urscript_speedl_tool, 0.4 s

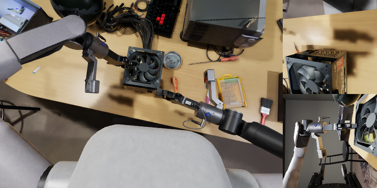R 66 627 127, -93 0 37, 0 100 1, 38. L -66 714 256, 49 87 -5, -86 49 14, 12. Camera 834, 0 98 19, 100 0 0

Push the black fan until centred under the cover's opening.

speedl(in_tool([0.001, 0.001, 0.000, 0.00, 0.00, 0.00]), a=5) # right
rq_move(118) # right
speedl(in_tool([0.002, 0.008, 0.019, 0.00, 0.00, 0.00]), a=5) # left
rq_move(255) # left
